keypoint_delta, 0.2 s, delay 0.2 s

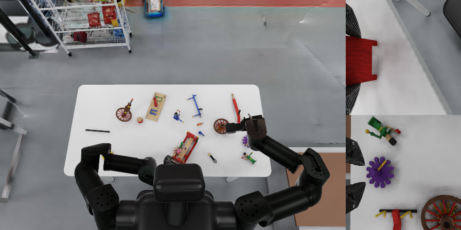R 423 1240 366, 25 97 0, -1 0 100, 29. L 20 1309 244, 26 87 43, -86 0 52, 74. Camera 1346, -1 93 37, 100 1 0

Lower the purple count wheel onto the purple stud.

R509533497501500496501500505 L500500500535500479465500521
